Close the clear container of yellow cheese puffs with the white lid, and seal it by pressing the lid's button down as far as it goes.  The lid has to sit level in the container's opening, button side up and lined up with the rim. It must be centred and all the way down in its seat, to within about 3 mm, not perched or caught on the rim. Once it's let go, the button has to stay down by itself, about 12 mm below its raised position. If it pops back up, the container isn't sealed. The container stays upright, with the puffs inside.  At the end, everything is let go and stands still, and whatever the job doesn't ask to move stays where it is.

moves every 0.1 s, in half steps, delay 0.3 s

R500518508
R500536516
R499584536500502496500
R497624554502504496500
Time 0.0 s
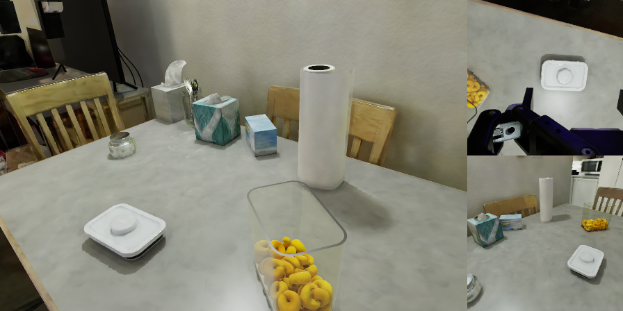C528 R441510352491600497415494552087e365436267

R493658564502504494500
R491674568502506494500
R491680566502506494500
R493680562502508496500
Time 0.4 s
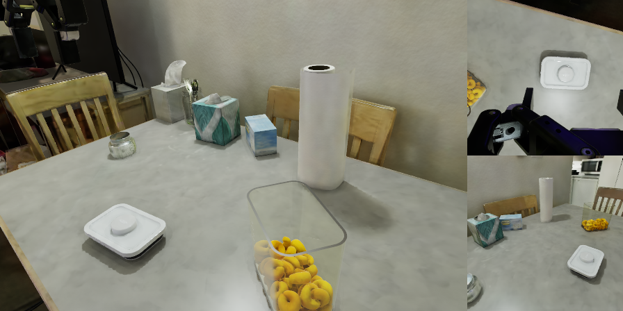C528 R441521357493600497414495551087e368436270

R495678556502508496500
R497680552502508494500
R499680546502508494500
R499682540502506494500
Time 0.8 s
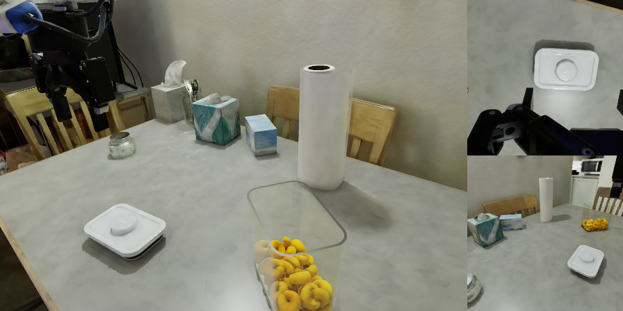C528 R440548367496600498415498552087e375436281

R501672530502504494500
R504662522500504494500
R504634514
R504610510
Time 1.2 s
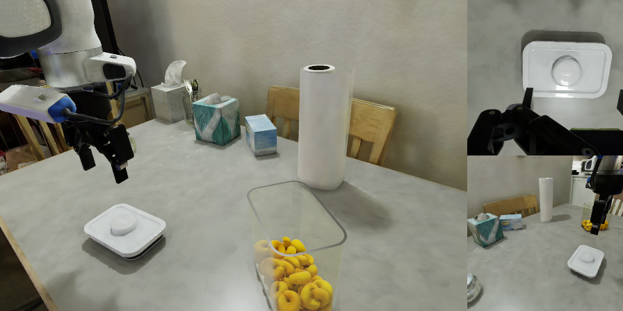C528 R439575374498600499416499554087e385440295

R506574508
R508548510
R510522510
R510508508
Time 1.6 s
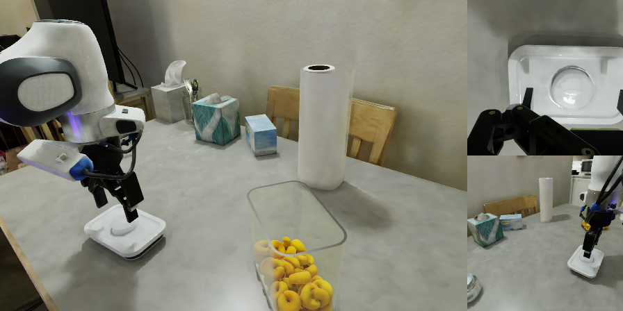C528 R438596375499600499417500555087e394447308

R510500506
R508498504
R508498502
R506498502
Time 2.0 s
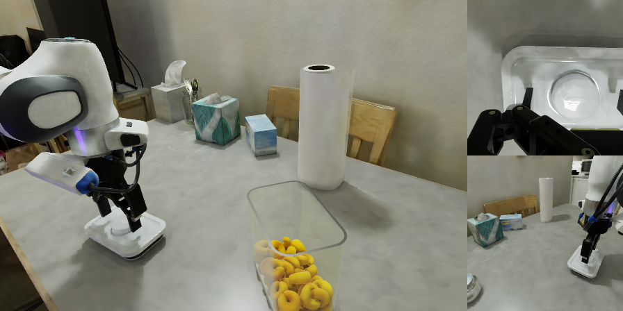C528 R439601376499600499417499555087e397449311

R506500502
R504500502
hold
hold
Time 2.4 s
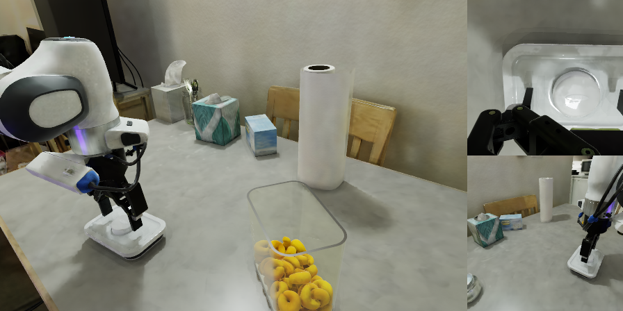C528 R439600376500600499417500556087e397449311

hold
hold
R498504502
R496508504
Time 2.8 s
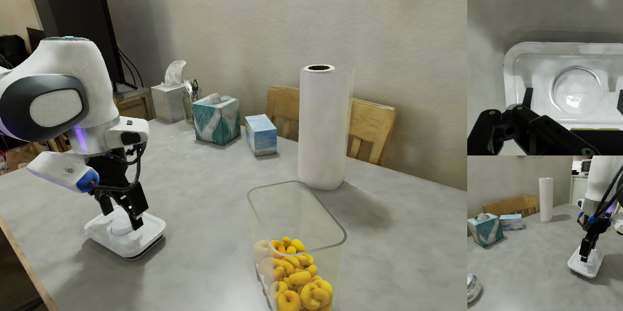C528 R440600376500600499417501556087e396449312

R496508504500500500460
R498506502500500500460
R500502502500500500460
R500500500500500500460
R500498500500500500460
R500498500500500500460
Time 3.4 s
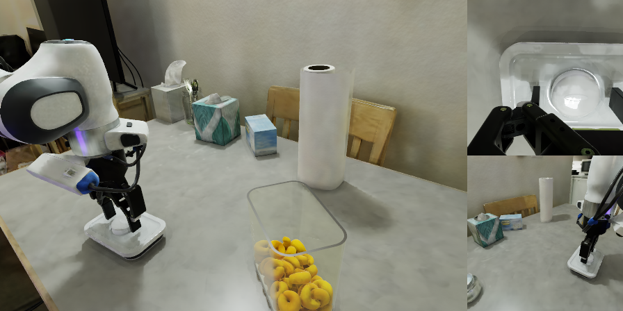C528 R439601377500600499417501556069e397450312

R500498500500500500460
R500498500500500500460
R500486500500500500460
R500472498
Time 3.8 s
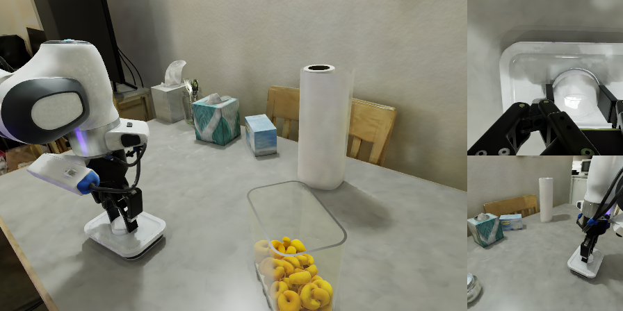C528 R439601377500600499417501556049e397450312

R504436498500502500490
R508400494500504500490
R522356482500514502490
R535326473500524502490
R561322457500532502490
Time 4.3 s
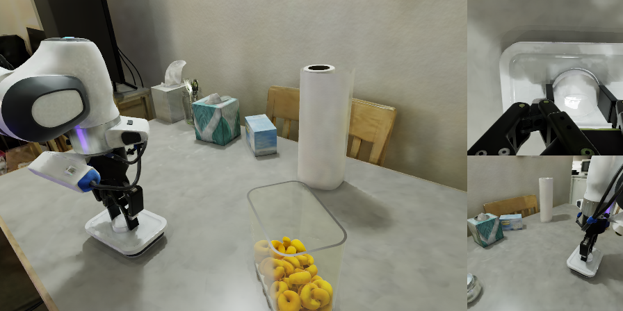C528 R440599378501600500417501556049e396449311

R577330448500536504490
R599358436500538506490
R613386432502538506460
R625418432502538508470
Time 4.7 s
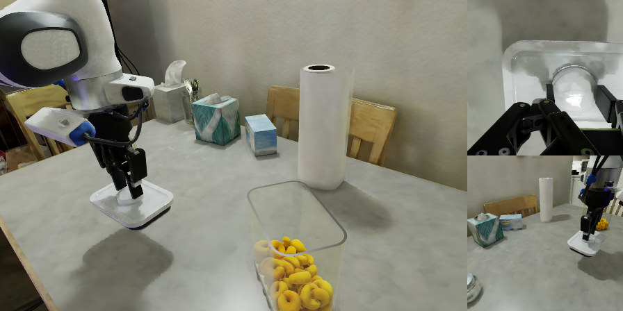C528 R448578376503600499424503565044e390443301

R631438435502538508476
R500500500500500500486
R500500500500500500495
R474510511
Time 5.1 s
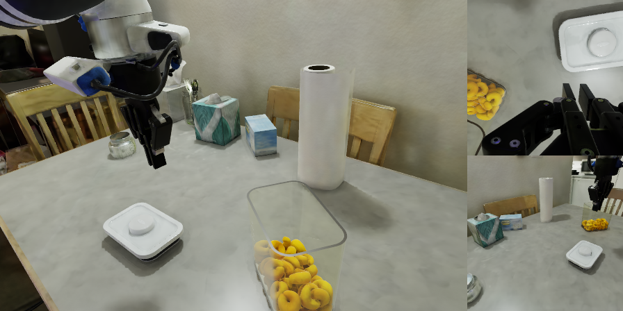C528 R468560366504600499438503578009e389440293

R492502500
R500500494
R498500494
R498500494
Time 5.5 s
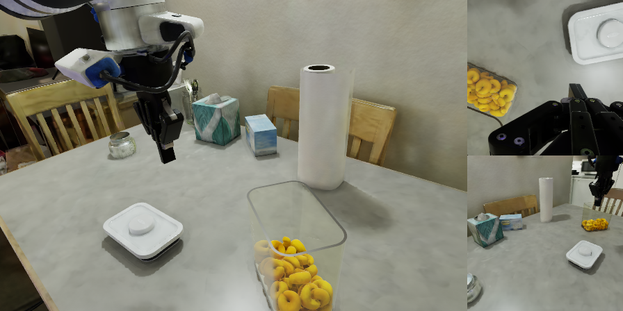C528 R471559365504600499440503580000e390440293

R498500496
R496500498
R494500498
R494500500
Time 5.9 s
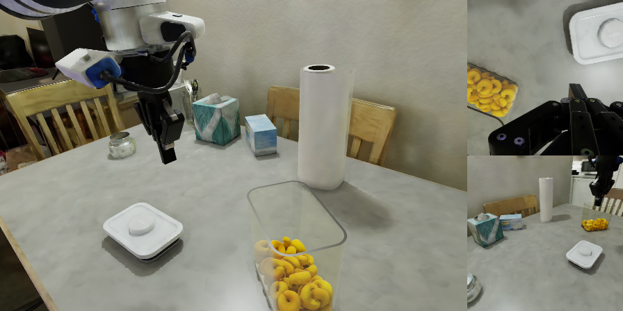C528 R472559364504600499440503580000e390440293

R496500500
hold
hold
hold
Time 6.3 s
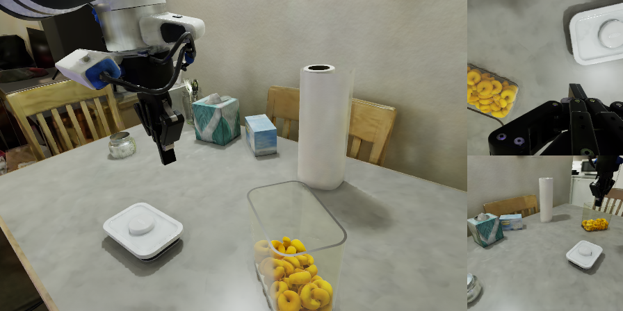C528 R471559364504600499440503580000e390440293

R482506506500496500540
R466516515500492502540
R429544535500484502540
R401570550500478504540
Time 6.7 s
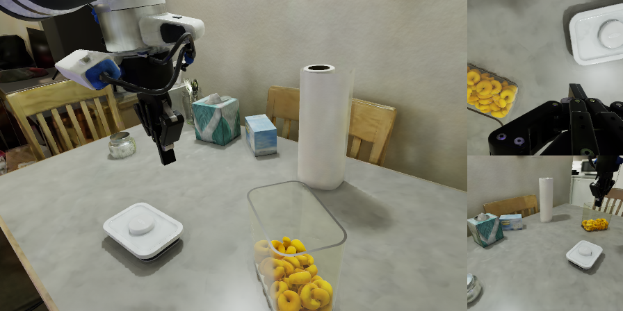C528 R471559364504600499440503580001e390440293

R391608556500474504540
R395638556500472506540
R425656543500476506540
R453662531500480506540
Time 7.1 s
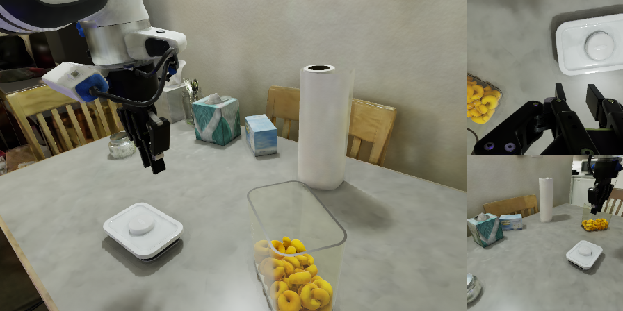C528 R462565369503600500434502575034e389440294

R480644522500488506531
R494626518500494504522
R502590516500498504513
R504564516500500502505
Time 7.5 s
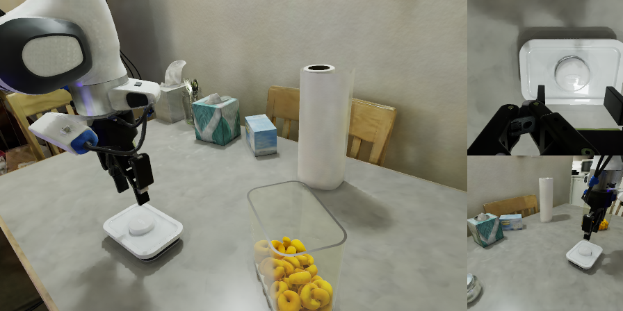C528 R449585374502600500424501565069e393444302

R506536518
R508520518
R506512518
R506510518
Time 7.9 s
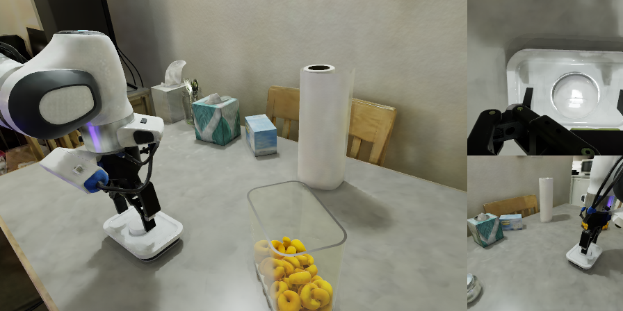C528 R448599373501600500423501564087e398449310

R504510514
R504510508
R502508502
R502504498
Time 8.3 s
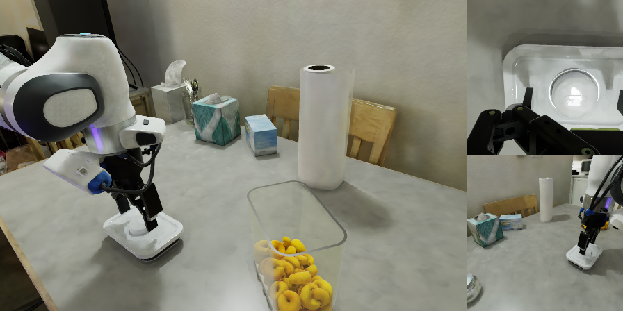C528 R448599375501600501423500564087e399450311

R500500496
R498496496
R498496496
R496496496
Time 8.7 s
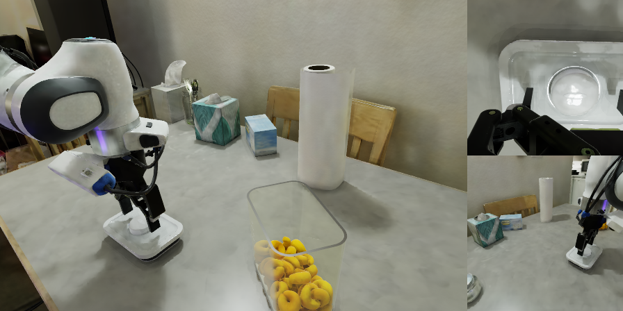C528 R449601376501600500423500564087e400452313

R496496496
R496496496
R498494498
R498494498
R498494498
R498494498
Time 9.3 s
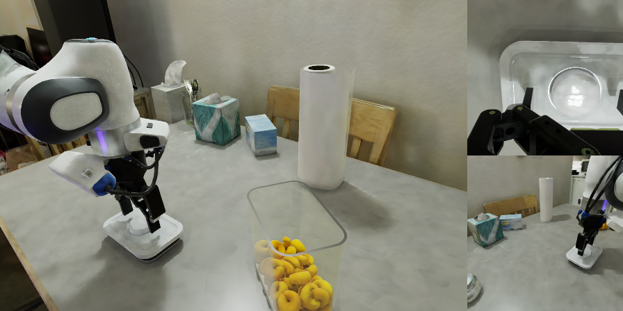C528 R449601376500600500423500564087e400452313

R498496498500502500460
R496496498500502500460
R496498498500502500460
R496498498500502500460
R496500498500502500460
R498500498500502500460
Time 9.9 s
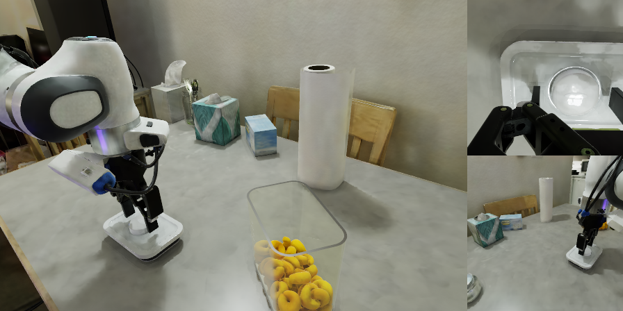C528 R449601376500600500423500564069e400451313

R498500498500502500460
R498500498500502500460
R498488496500502500460
R498474496
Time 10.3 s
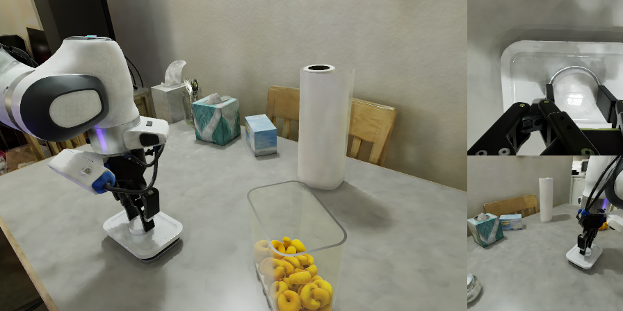C528 R448600376500600500423500564049e399451312

R504436496
R510400496500506500490
R530358491500516500490
R546330483502524498490
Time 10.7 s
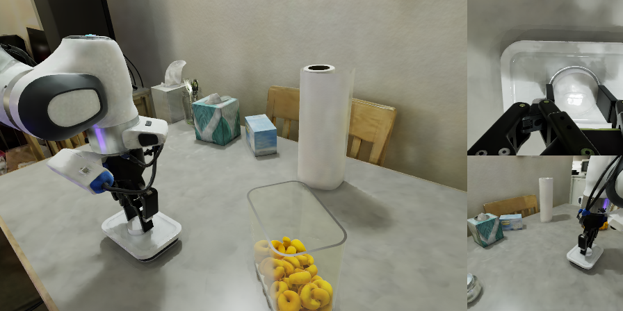C528 R448599375500600499424500564049e399450311

R579328472502532498490
R603336460502534498490
R631368449502536498490
R651394443500538498490
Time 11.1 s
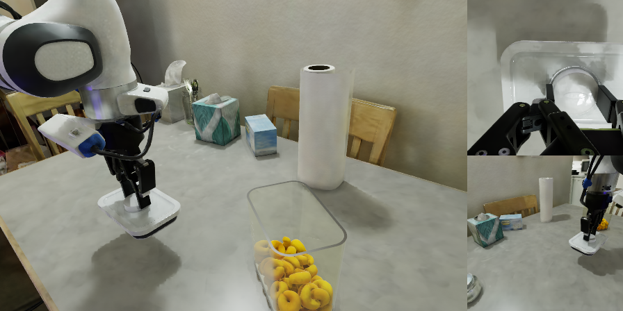C528 R451582374499600499428500570049e393444303

R667428439500538498490
R677448440498538500490
R685470442498536500490
R691486444498536500490
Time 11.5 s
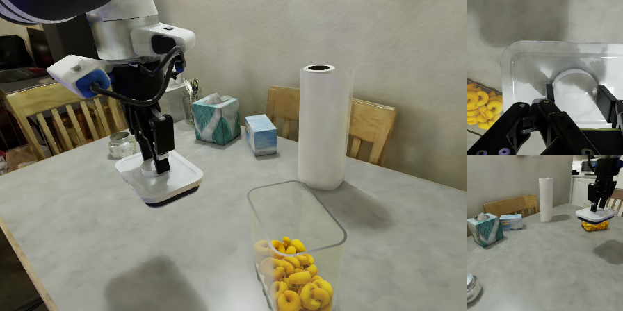C528 R468561365500600500442500581049e390440293

R695500448498534500490
R695508448498534500490
R677512458496528500490
R661514463496524500490
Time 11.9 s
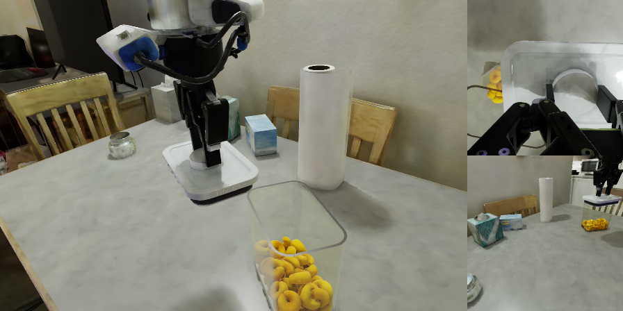C528 R491553353500600501458499591049e396442294

R624514478496518500490
R596514490498512500490
R566514499498508500490
R546512505
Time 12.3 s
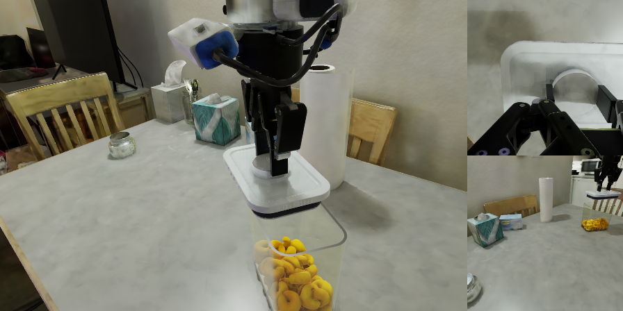C528 R513553344500600501473499596049e407448298

R534510505
R530508503
R528508501
R524508500
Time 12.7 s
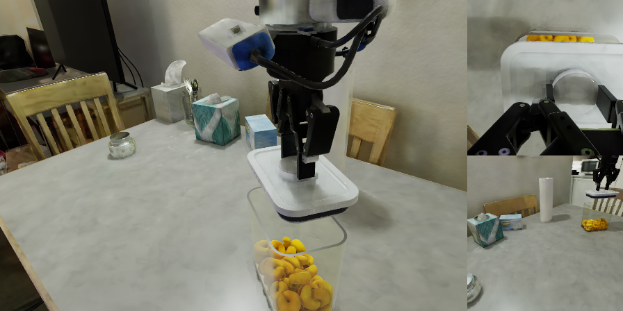C528 R519553343499600500476499597049e413452300

R518508500
R510504502
hold
hold
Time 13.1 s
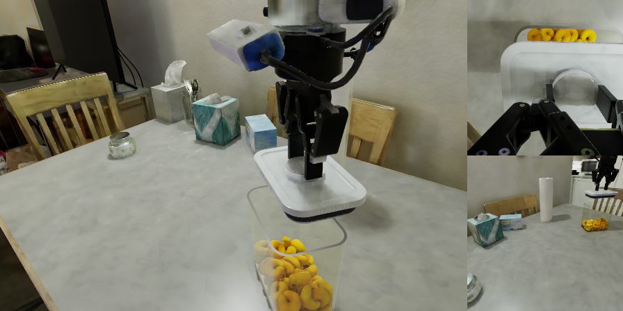C528 R522554343499600500477500597049e414454301

R496496500
R496498498
R496498496
R496498496
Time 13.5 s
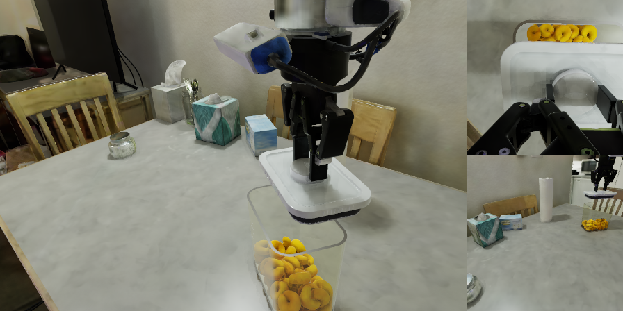C528 R523555343499600500477500597049e416455301

R496498496
R494498498
R494498498
R494498498
R496498496
R496498496
R476516494
R462532489500498500490
R456538489
R470542493
R486540498500498494490
R496536500500498494490
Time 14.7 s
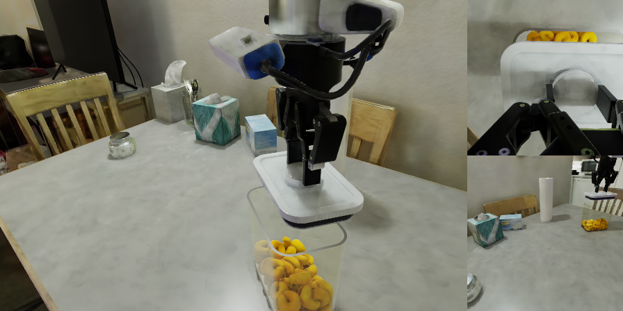C528 R520557343498600500477500597049e415454301

R502532502500498494490
R506528502500498494490
R510526504500498494490
R510528504
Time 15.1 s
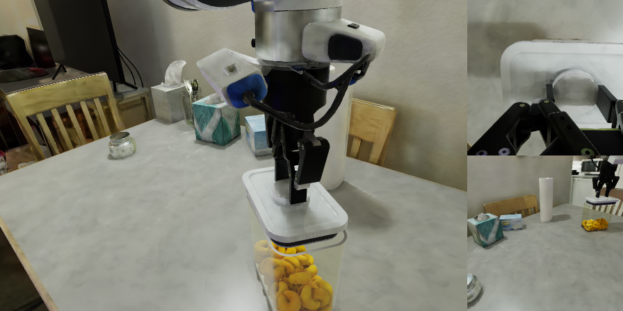C528 R516562342497600499477500597049e414453300

R510532502
R510534502
R512530502
R514524504
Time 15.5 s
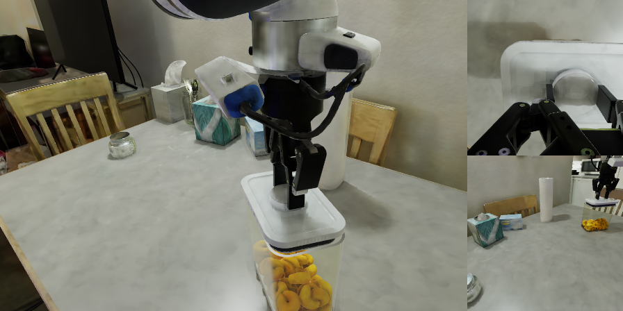C528 R516564342498600500477500597049e414453300

R514518504
R514516504
R514514504
R514514504
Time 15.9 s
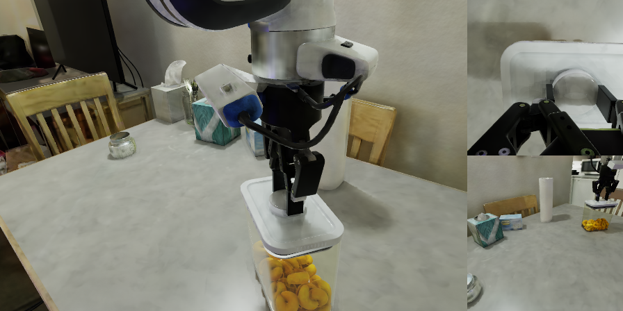C528 R516566341498600499477500597049e414454301

R512514504
R508512502
R504506502
hold
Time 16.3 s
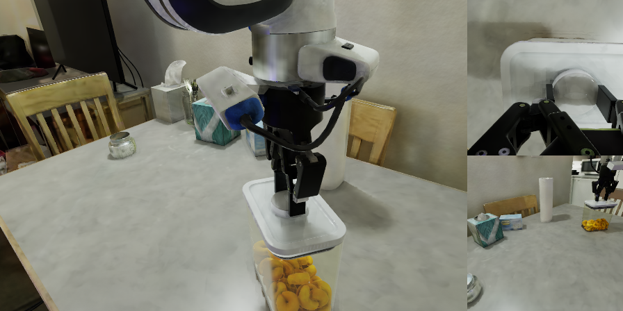C528 R517567342499600500477500597049e415454301

hold
hold
hold
hold
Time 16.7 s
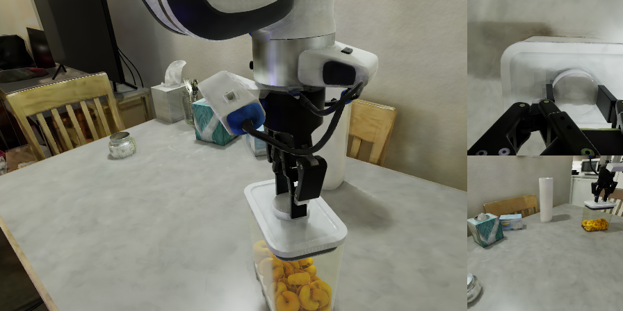C528 R517568342499600499476500597049e415454302

hold
R502500500500500500516
R502500500500500500516
R502500500500500500516
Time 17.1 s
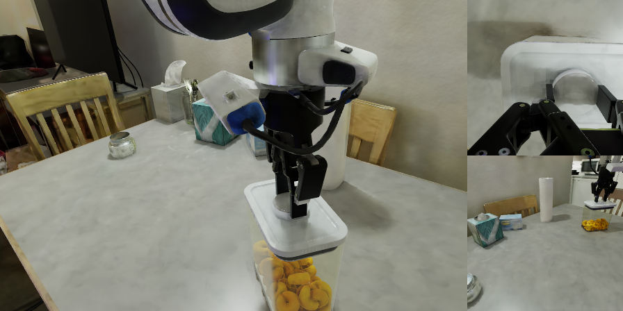C528 R517568342500600499476501597049e415454302

R502498500500500500510
R500482502
R500466504
R496462502
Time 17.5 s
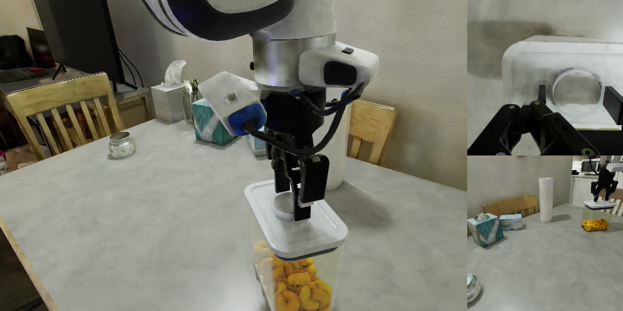C528 R517568342500600499476501597064e415454302

R490462500
R484468496
R480470494
R480478494500500506460
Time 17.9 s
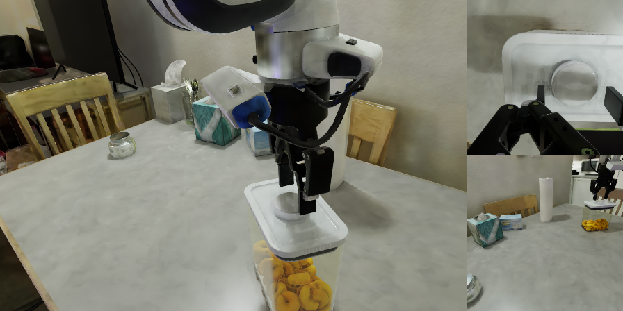C528 R519566343502600500476501597065e415454302

R480484494500500506460
R480498494498500506460
R480508494498500506460
R482516494500500504460
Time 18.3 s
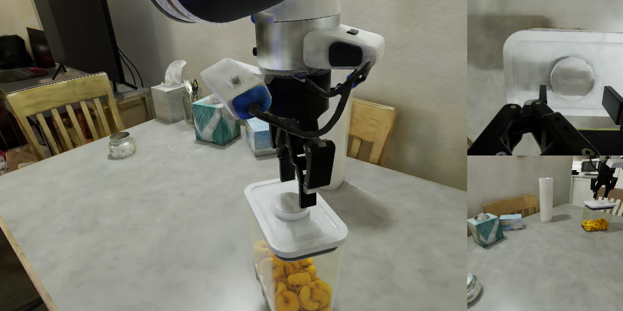C528 R519564343502600500476500597057e414454301

R482522494500500504466
R484524496500500504476
R488522498500500502485
R488522500500502502495
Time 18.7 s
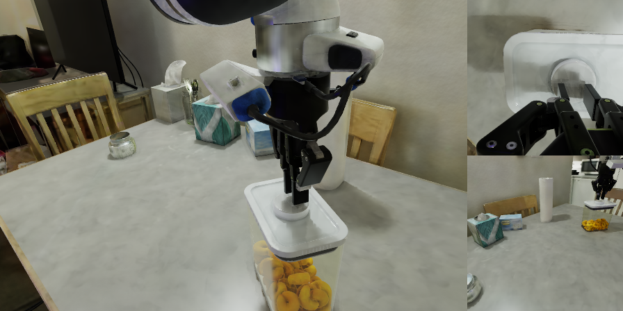C528 R519565342501600500476501597019e414454302

R488524500
R488526500
R488526500
R488526500
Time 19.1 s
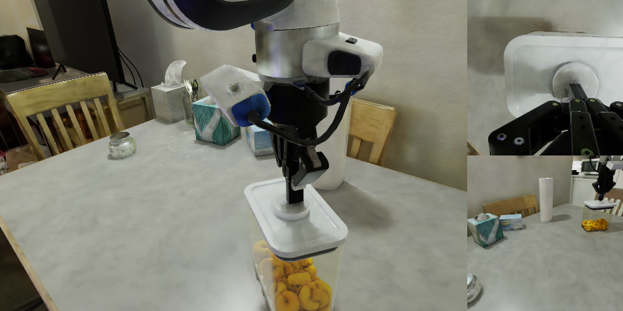C528 R519566342501600499476501597000e415454302

R488524500
R488522500
R488520500
R488520500
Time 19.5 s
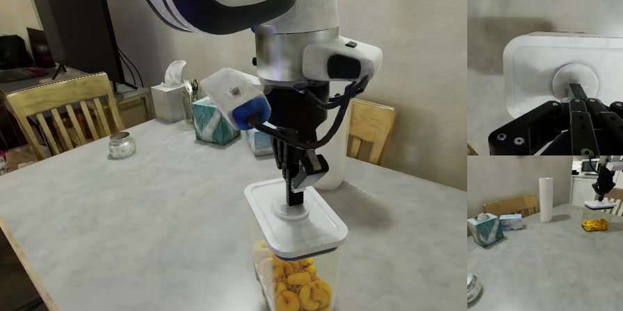C528 R519567342501600499475501597000e415455302

R488518500
R488514500
R488510500
R492504502
